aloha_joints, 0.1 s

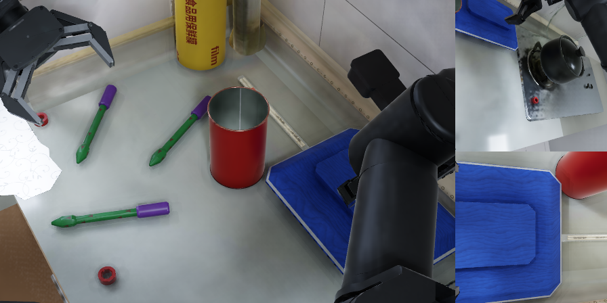R joints -67 -16 66 -66 4 41 74, 560 -37 98, -1 35 -94, 100 0 -1, 100. L joints 67 57 53 -153 30 11 -47, 248 175 246, 28 -79 -54, -95 -13 -30, 107. Camera 90 -409 829, 35 55 -76, 85 -53 0
[1.170, 0.999, 0.927, -2.663, 0.516, 0.186, -0.816, 1.00, -1.161, -0.286, 1.156, -1.152, 0.069, 0.717, 1.283, 0.94]

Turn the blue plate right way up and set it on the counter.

[1.170, 0.999, 0.927, -2.663, 0.516, 0.186, -0.816, 1.00, -1.164, -0.283, 1.157, -1.146, 0.071, 0.714, 1.281, 0.93]
